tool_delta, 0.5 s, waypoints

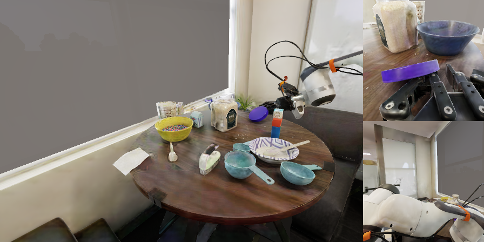R 363 342 889, -97 22 8, 8 1 100, 22. Camera 374, -3 38 93, 100 9 0

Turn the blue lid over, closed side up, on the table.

R496500499500485500499
